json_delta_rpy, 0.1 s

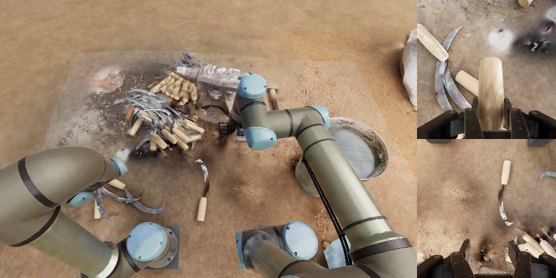R 363 -52 464, 10 7 -99, 1 100 7, 58. L 323 575 185, 27 -3 -96, 16 -98 8, 37. Camera -87 48 1197, 52 0 -86, -1 -100 0

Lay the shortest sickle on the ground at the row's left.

{"right": {"grip": 0.67}, "left": {"position": {"x": 6.7, "y": -18.6, "z": -4.3}, "rotation": {"roll": 0.5, "pitch": 0.7, "yaw": -5.5}, "grip": 0.00}}
